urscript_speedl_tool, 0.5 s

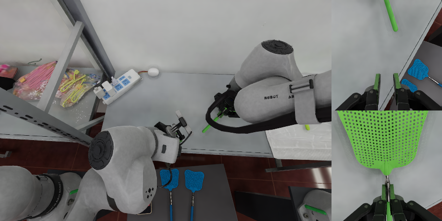R 222 611 263, -10 99 -8, 68 1 -74, 8. L 23 573 147, 45 85 28, 50 2 -86, 27. Camera 654, -3 91 42, 100 3 0

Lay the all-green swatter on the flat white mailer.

speedl(in_tool([0.125, 0.078, -0.022, -0.04, 0.05, -0.43]), a=5) # right
rq_move(254) # right
speedl(in_tool([0.000, 0.001, 0.000, 0.00, 0.00, 0.01]), a=5) # left
rq_move(180) # left
